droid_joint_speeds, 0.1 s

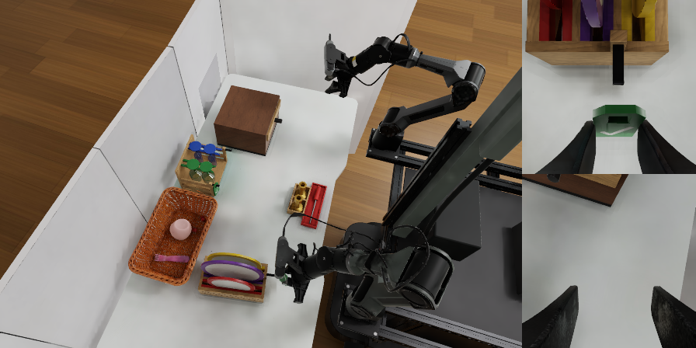R joints -15 55 -45 5 53 -32, 242 -347 242, 51 -5 -86, 24 -95 19, 48. L joints -20 74 -13 55 17 -78, 211 287 72, 41 8 -91, 17 -99 -2, 29. Camera 206 568 1107, 15 -50 -85, -96 -29 0

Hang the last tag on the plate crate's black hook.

[0.00, 0.00, 0.00, 0.00, 0.00, 0.00, 0.52, -0.01, 0.01, -0.01, 0.13, -0.02, -0.10, 1.00]
